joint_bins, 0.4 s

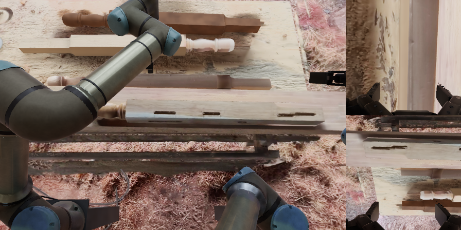R joints 44 -126 110 -96 -70 -41, 377 -438 426, 49 0 -87, 1 100 0, 87. L joints 55 -52 68 -92 -100 -123, 599 56 114, -30 0 -95, -95 1 30, 88. Camera 65 -20 1008, 33 -1 -94, -1 -100 1

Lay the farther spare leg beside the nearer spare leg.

128 128 128 128 128 128 254 132 128 126 125 132 129 255
